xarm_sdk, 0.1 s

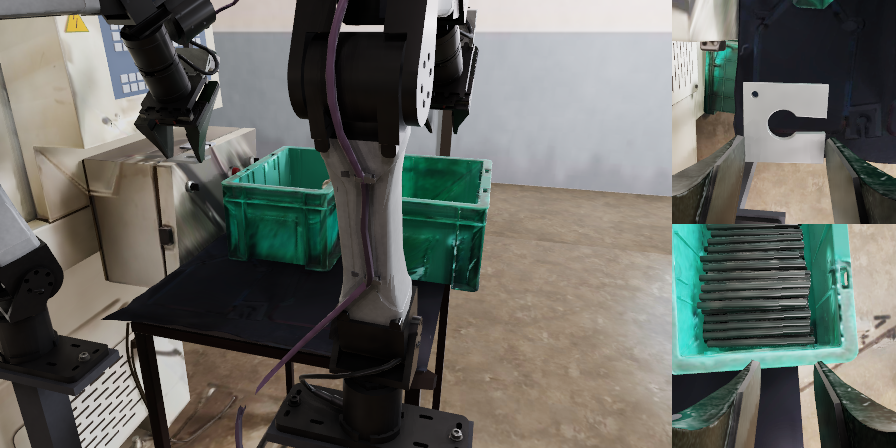R 364 -252 281, 80 -6 -60, -8 -100 0, 32. L 262 134 237, 55 5 -83, 5 -100 -2, 49. Camera -418 -317 424, 89 27 -37, 29 -96 -1
right.set_servo_cartesian([363.5, -251.6, 281.0, -179.9, -53.3, -4.5])
right.set_gripper_position(309)
left.set_servo_cartesian([261.9, 134.3, 236.7, -178.5, -33.6, 2.0])
left.set_gripper_position(480)

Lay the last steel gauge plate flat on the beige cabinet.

right.set_servo_cartesian([363.4, -251.6, 281.0, -179.9, -53.3, -4.5])
right.set_gripper_position(312)
left.set_servo_cartesian([282.6, 166.4, 260.2, -178.6, -36.6, -1.9])
left.set_gripper_position(58)
